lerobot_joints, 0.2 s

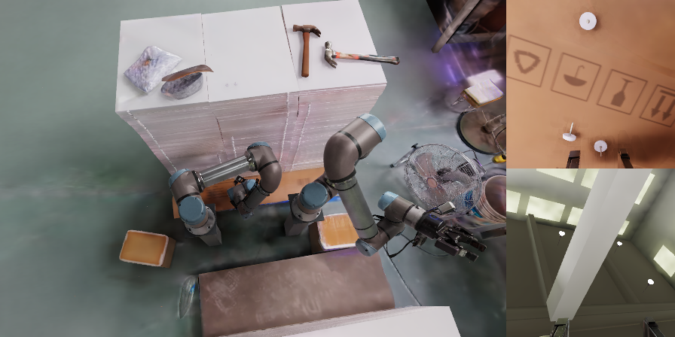R joints -60 -93 132 -247 -86 337, -333 -644 1205, -72 -50 47, 35 -86 -38, 62. L joints 18 7 109 -205 -68 -91, 333 21 166, 36 14 -92, -34 94 0, 33. Camera -340 44 2097, 38 -5 -92, -12 -99 0
{"right_j1.pos": -59.9, "right_j2.pos": -92.8, "right_j3.pos": 131.8, "right_j4.pos": -246.6, "right_j5.pos": -85.9, "right_j6.pos": 337.1, "right_grip.pos": 71, "left_j1.pos": 18.5, "left_j2.pos": 6.5, "left_j3.pos": 109.2, "left_j4.pos": -204.7, "left_j5.pos": -67.7, "left_j6.pos": -91.2, "left_grip.pos": 37}

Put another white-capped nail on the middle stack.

{"right_j1.pos": -59.9, "right_j2.pos": -92.8, "right_j3.pos": 131.8, "right_j4.pos": -246.6, "right_j5.pos": -85.9, "right_j6.pos": 337.1, "right_grip.pos": 71, "left_j1.pos": 19.2, "left_j2.pos": 7.8, "left_j3.pos": 107.5, "left_j4.pos": -204.6, "left_j5.pos": -67.7, "left_j6.pos": -90.4, "left_grip.pos": 0}
